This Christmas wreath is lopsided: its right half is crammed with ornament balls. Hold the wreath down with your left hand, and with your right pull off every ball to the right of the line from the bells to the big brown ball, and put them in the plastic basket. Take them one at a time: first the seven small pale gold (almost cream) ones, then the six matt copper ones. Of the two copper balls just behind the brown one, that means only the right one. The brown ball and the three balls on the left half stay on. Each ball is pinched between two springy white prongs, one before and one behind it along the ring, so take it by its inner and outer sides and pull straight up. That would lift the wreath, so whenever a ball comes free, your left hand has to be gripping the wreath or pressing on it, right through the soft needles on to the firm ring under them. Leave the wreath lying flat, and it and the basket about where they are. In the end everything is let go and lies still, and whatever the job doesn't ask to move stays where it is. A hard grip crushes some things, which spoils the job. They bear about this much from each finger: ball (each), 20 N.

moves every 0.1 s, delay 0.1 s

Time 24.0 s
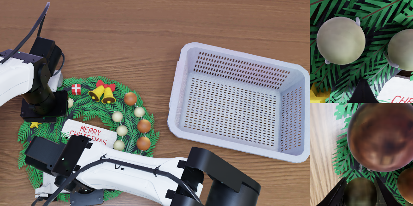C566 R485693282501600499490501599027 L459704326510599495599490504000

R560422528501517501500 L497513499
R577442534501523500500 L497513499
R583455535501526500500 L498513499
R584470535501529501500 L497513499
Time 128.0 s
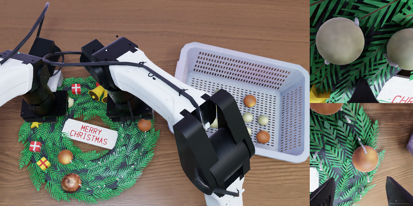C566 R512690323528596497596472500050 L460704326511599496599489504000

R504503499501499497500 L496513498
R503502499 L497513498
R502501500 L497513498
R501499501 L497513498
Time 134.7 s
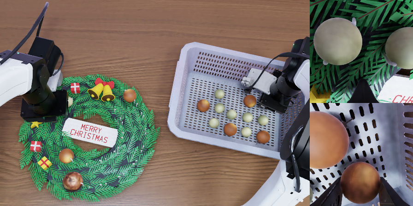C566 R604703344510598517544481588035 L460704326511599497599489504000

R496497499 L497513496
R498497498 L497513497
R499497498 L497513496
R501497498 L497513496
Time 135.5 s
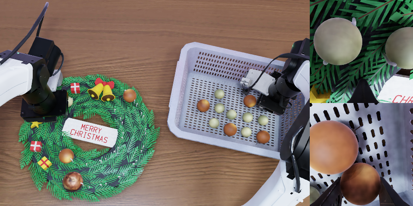C566 R602704343507599516545483588035 L460704326511599497599489504000

R504496503 L497513497
R504496503 L497513497
R504497503 L497513496
R504497503 L497513497
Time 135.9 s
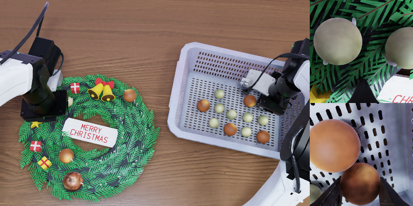C566 R602703343507599515545483588035 L460704326511599497599489504000

R503499503 L497513497
R502499502 L497513496
R501499503 L497513497
R501499503 L497513496
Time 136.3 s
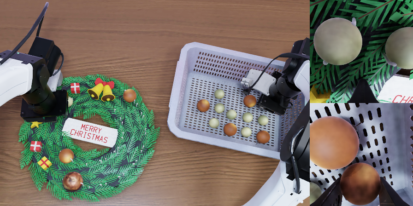C566 R602703343508598515545483588035 L460704326511599497599489504000

R501499503501499500514 L497513497
R501498502501500500508 L497513496
R500493501 L496513497
R498487500 L497513497
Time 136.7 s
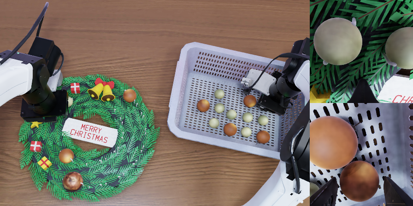C566 R603703343508598516545482588045 L460704326511599497599489504000

R493470497 L497513496
R489454494 L497513497
R474439491499501501500 L497513496
R458432490497502502500 L497513497
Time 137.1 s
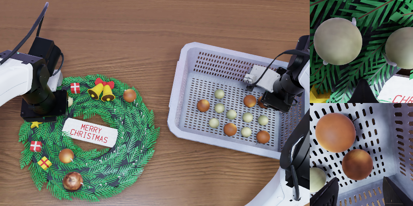C566 R602691342510598519545479587044 L460704326511599497599489504000

R436440489494505504507 L497513497
R424452486491508505507 L497513496
R416470485488512506505 L497513497
R415481486487515507500 L497513497
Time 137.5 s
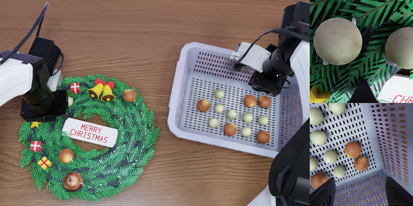C566 R582673344508598519545479587050 L460704326511599497599489504000

R415491488487518506500 L497513497
R416498492487520506500 L497513496
R416509495486520505500 L497513496
R416516497485520505500 L497513496
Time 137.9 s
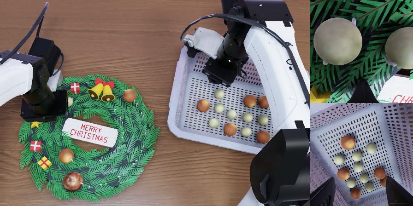C566 R549665343503599512555488583050 L460704326511599497599489504000

R417522498487519504500 L497513497
R417526499488518504500 L497513497
R425539498490515503500 L497513496
R432550498491513502500 L497513496
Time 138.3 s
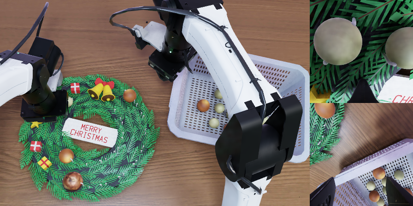C566 R524669345501600506564495577050 L460704326511599497599489504000

R452557497492510501500 L497513497
R465556502495508501500 L497513496
R479546503497506501500 L497513496
R488539501497504501500 L497513496
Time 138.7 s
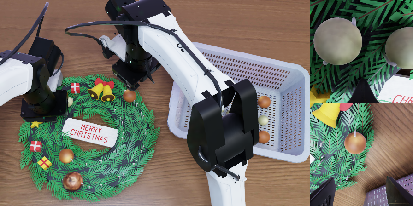C566 R508683344500600501569499572050 L460704326511599497599489504000

R494530500496503500500 L497513496
R495524498496501500500 L497513496
R496521496495501500500 L497513497
R497519495495500499500 L497513496
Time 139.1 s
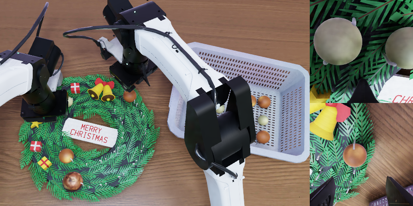C566 R507685345500600503571498571050 L460704326511599497599489504000

R498519494495500499500 L497513497
R498519493494500499500 L497513497
R498517493495500499500 L497513497
R498512495496500499500 L497513497
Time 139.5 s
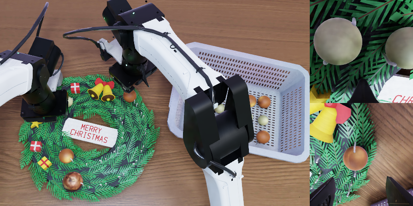C566 R507688345500600501571500570050 L460704326511599497599489504000

R499505497 L497513497
L497513497
R500498500 L497513497
R501498500 L497513496
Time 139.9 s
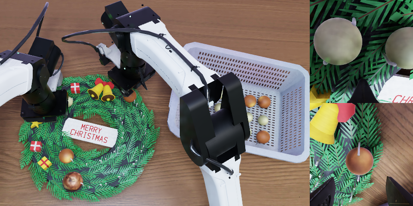C566 R507691343501600498571501570050 L460704326511599497599489504000

R501498500 L497513497
R500498500 L497513497
R500498500 L497513497
R501498500 L497513497
R501498500 L497513497
R500498500 L497513496
R500498500 L497513497
R499504500 L497513496
R499511500 L497513497
R498523500 L497513497
R498533500 L497513496
R497533501 L497513497
R496532503 L497513497
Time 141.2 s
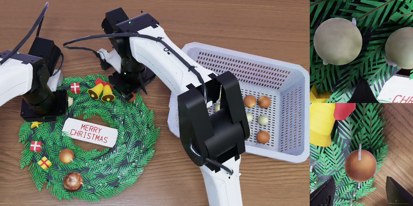C566 R507697342501600497571502570050 L460704326511599497599489504000

R496524504502500501495 L497513496
R497518504502500501495 L497513496
R497511503501500501494 L497513496
R498509502501500500494 L497513496
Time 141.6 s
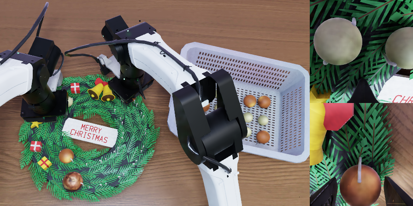C566 R507701343500600498571501570045 L460704326511599497599489504000

R499508501500500500494 L497513496
R499508500500500500494 L497513497
R499508499499500500494 L497513497
R500508499499500499494 L497513496
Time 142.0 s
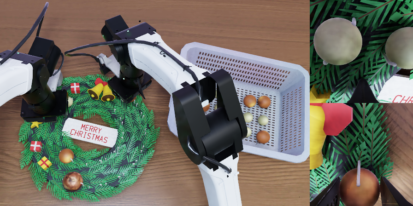C566 R506701343500600499571501570038 L460704326511599497599489504000

R500507499499500499494 L497513496
R500506499500500499494 L497513496
R500504500500500499494 L497513496
R501505499500500499495 L497513497
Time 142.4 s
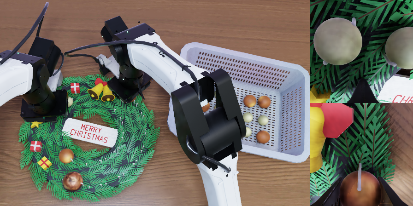C566 R506702343500600498571501570033 L460704326511599497599489504000

R501504499499500499507 L497513497
R502500496 L497513497
R502495495 L497513497
R502482495 L497513496
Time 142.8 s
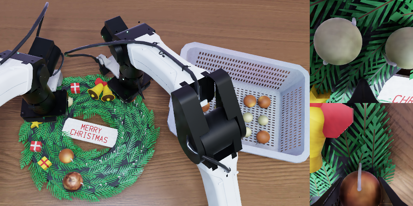C566 R506702343500600498571501570033 L460704326511599497599489504000

R502468496 L497513497
R506446497501499501500 L497513497
R510425498502499502500 L497513497
R525407501505498507500 L497513496
R537396505510498512500 L497513496
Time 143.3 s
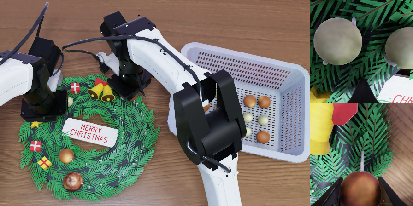C566 R507696342501600496571502570033 L460704326511599497599489504000

R559404509514497517500 L497513497
R573420512516496519500 L496513496
R580449511516494521500 L497513497
R579472511517491522500 L497513496
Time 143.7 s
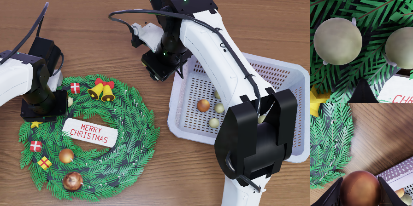C566 R526673346487599506573505569033 L460704326511599497599489504000

R570495513518489522500 L497513496
R563506517521488522500 L497513496
R544520518523488519500 L497513496
R529530519523488517500 L497513497
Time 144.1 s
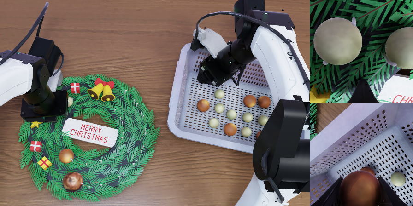C566 R556681348466593514571516569033 L460704326511599497599489504000

R512537518520489512500 L497513497
R501540518517491509500 L497513496
R498531518515493505500 L497513496
R499521519514496504500 L497513496
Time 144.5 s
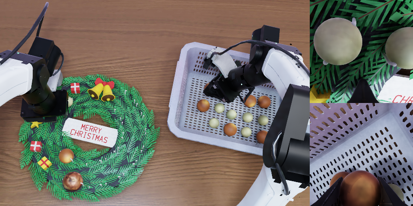C566 R559697347457588517565518574033 L460704326511599497599489504000

R501507520513497502500 L497513497
R501500517511498502500 L497513497
R501494513509498502500 L497513497
R501491510507499502500 L497513496
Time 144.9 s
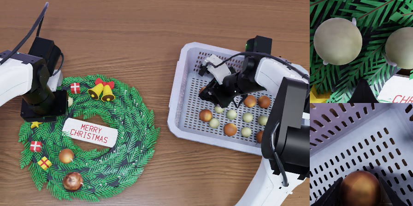C566 R558705350455587522563513576033 L460704326511599497599489504000

R501491507505499502500 L497513497
R501491506504499502500 L497513496
R501491505504499502500 L497513497
R501491505504499502500 L497513496
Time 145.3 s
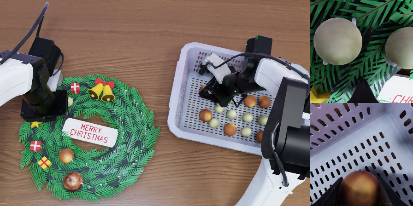C566 R558705350455586523563512577033 L460704326511599497599489504000

R500491504504499502500 L497513496
R501492504503499502500 L497513496
R501492503 L497513497
R502493503 L497513496
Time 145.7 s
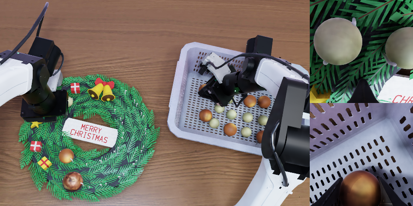C566 R558704351453585524562512578033 L460704326511599497599489504000

R501494503 L497513496
R501494502 L497513496
R501494503 L497513497
R501495503 L497513497
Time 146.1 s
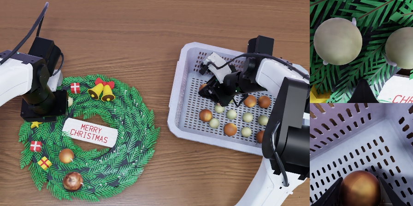C566 R558704351453585524562512578033 L460704326511599497599489504000

R501495503 L497513496
R501496502 L497513497
R501497501 L497513496
R501497501 L497513496
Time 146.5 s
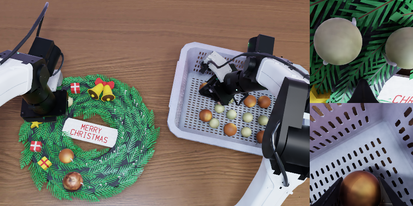C566 R558703352453585525562511578033 L460704326511599497599489504000

R501497501 L497513497
R500498500 L497513497
R500498500 L497513496
L497513497
L497513496
L497513496
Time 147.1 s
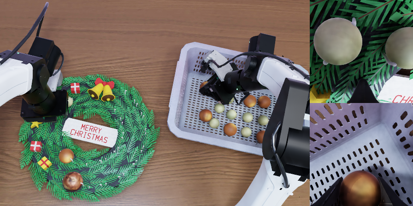C566 R558702352453584526562511578033 L460704326511599497599489504000

L497513496
R500502499 L497513497
L497513496
L497513497
L497513497
R500501499499500500514 L497512497
R500500499499500500509 L497511497
R500494499499500500505 L496507497
R501488500 L496502496
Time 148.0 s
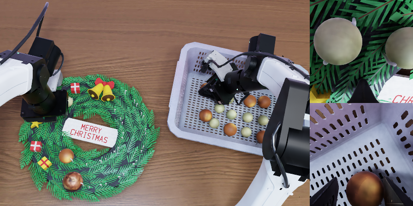C566 R558702351453585525562511578043 L460704326511599497599489504000

R503471499 L495488496
R506456499 L495474498
R513440494502500499511 L491457498499500501540
R518433487501500499511 L490441500500500501540
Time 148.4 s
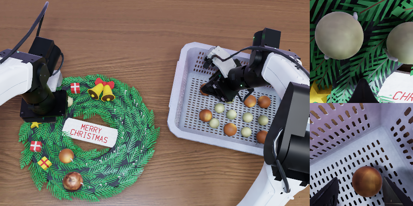C566 R559694351453585525562511578045 L459703325511599494599490504008

R521439479499500500507 L486435500502501501523
R521447474497499501500 L484437497
R514465474495498502500 L485452492
R508477478495497502500 L486465490
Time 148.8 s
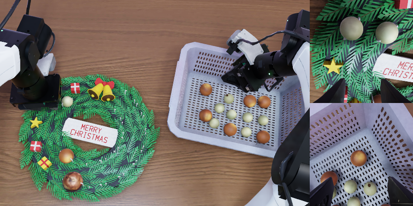C566 R568674349456584530564506576053 L457687328511599497599489505039

R500489484496497502500 L490477491
R497494490497497502500 L492481494
R497496495 L494483497
R498496499 L495484499503500500500
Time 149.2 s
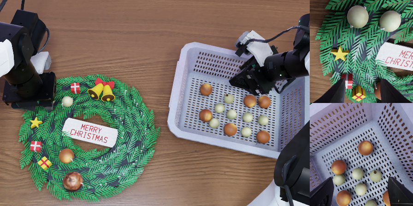C566 R570670344454585526563511577053 L456684326510599493599490504039

R499496501 L496484501504500500500
R499496502 L495484501504500500500
R499497502 L496485501504500500500
L498490501
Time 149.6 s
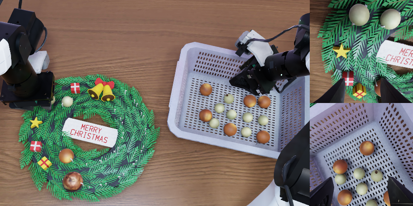C566 R569669344454585525562511577053 L455682326511599494599490504039

L499496500
hold
L500502500
L500502500
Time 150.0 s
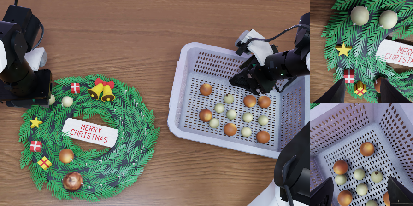C566 R569669344453585526562511578053 L454679326511599496599490504039

L500502501
L500502500
L500502500
L500502500
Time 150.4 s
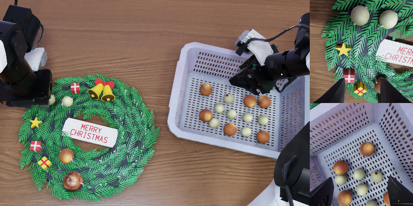C566 R569669344453585526562511578053 L454679326511599496599490504039

L500502500
L500502500
L500502500
L500502500
